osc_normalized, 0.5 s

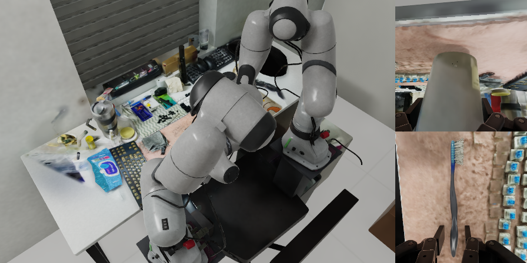R 301 -172 22, 0 0 -100, 100 0 0, 32. L 285 61 84, 84 -7 -53, 8 100 0, 80. Camera -364 530 1176, 49 -40 -77, -63 -78 0

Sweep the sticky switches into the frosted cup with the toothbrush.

[0.064, 0.001, 0.272, 0.002, -0.003, 0.001, 0.28, -0.002, 0.000, -0.005, -0.004, -0.007, -0.002, -1.00]
